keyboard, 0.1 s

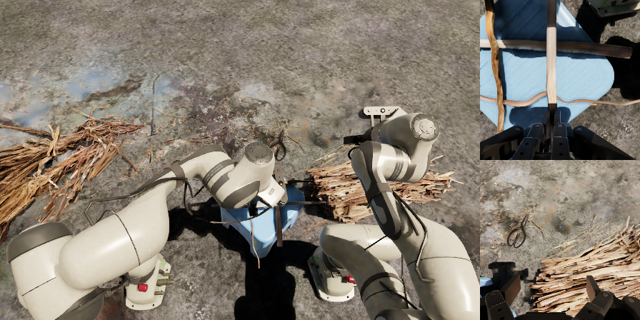R 442 804 556, 0 87 49, 100 -1 2, 88. L 43 876 337, 0 100 0, 8 0 -100, 10. Camera 1213, 0 86 51, 100 -1 0

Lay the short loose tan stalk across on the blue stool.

L> x10
